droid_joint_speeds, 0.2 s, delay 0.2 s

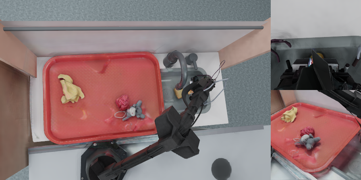R joints -51 46 -10 -9 47 42, 259 -350 29, 0 -15 -99, -100 -3 0, 18. Camera 153 2 760, 14 -16 -98, -1 -99 16

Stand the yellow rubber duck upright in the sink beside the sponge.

[0.00, -0.02, 0.02, -0.01, -0.01, -0.01, 0.28]
